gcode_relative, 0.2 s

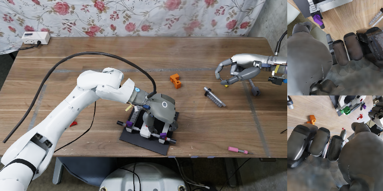R 492 -284 262, -32 66 -68, -95 -22 23, 20, tips -49 -139 237, -47 -166 236, -18 -133 140, 0 -134 138, 15 -145 126. L 355 -72 140, 1 -4 -100, 19 -98 5, 42, tips -65 139 221, -66 192 221, -27 150 121, -12 153 121, 8 162 108. Camera 32 1 866, 55 -1 -84, -1 -100 0

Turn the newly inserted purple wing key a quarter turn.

T1 G91 G1 X0.0 Y0.0 Z0.0 A0.0 B0.0 C0.0 S22.2
T2 G91 G1 X-1.8 Y-5.0 Z-1.9 A-0.1 B-0.3 C-1.0 S41.7
